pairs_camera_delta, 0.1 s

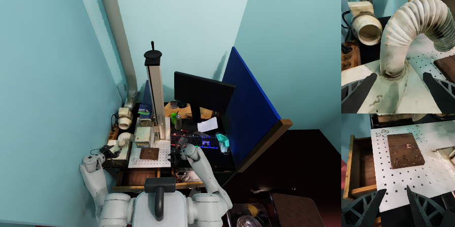R -15 349 1127, -66 34 67, 25 -74 62, 40. L -436 277 1147, 32 -19 93, 92 27 -27, 82. Camera 1163, -2 -66 -76

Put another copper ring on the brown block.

R: position x=+2 y=+0 z=-2 rotation rx=-0.1 ry=-0.1 rz=+0.0 grip=+1
